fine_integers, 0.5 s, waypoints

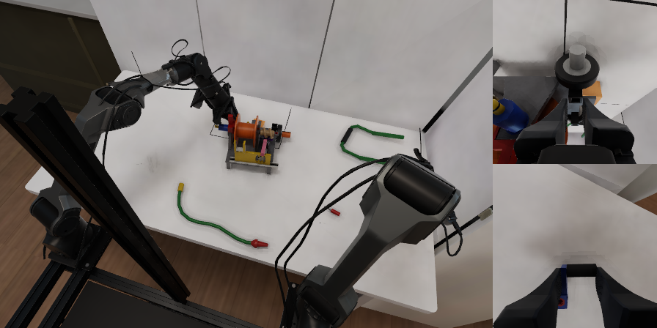R 288 -485 48, 10 -20 -97, -90 -43 -1, 42. L 484 39 87, 7 -50 -86, 99 13 1, 18. Camera -159 -195 799, 55 16 -82, 29 -96 0
28771,-48500,4791,25469,-16087,2940,4195,48386,3896,8665,17836,20294,-4728,1786

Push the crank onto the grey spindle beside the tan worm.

28959,-46314,9418,25819,-15575,3006,0,48416,3796,8188,17864,20317,-4710,0
